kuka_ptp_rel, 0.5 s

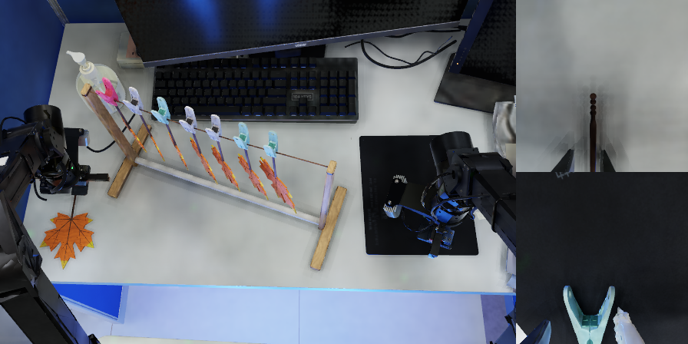R joints 6 100 62 -50 0 -66, 301 -272 31, -1 0 -100, 95 -32 -1, 41. L joints 17 112 75 -44 -8 16, 357 435 15, 4 16 -99, 4 -99 -16, 16. Camera 7 -19 987, 38 8 -92, 5 -100 -6

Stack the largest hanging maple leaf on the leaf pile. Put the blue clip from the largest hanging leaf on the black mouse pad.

R: PTP_REL {A1 0.60, A2 -3.50, A3 4.53, A4 -6.50, A5 -3.27, A6 0.55}
R: GRIP(50.3)
L: PTP_REL {A1 0.46, A2 -10.41, A3 -6.02, A4 -0.32, A5 3.59, A6 2.28}
L: GRIP(24.3)
